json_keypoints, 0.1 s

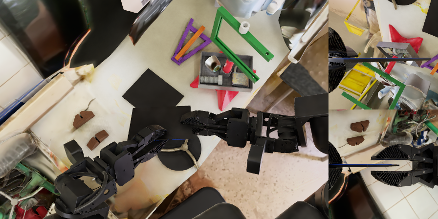R 311 -173 216, 70 68 -22, 52 -27 81, 4. L 313 -98 241, 7 -93 -36, 52 -28 81, 19. Camera 146 6 1040, 25 -18 -95, -57 -82 0
{"right": {"points": [226.7, -254.7, 243.1, 304.3, -169.9, 206.6, 316.9, -176.5, 226.1]}, "left": {"points": [304.3, 13.9, 284.3, 322.7, -103.0, 256.5, 302.8, -92.3, 225.3]}}

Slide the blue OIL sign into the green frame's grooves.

{"right": {"points": [226.7, -254.7, 242.9, 305.4, -170.4, 208.3, 315.8, -175.9, 224.5]}, "left": {"points": [303.1, 26.0, 289.3, 321.8, -91.0, 261.8, 301.2, -80.0, 229.7]}}
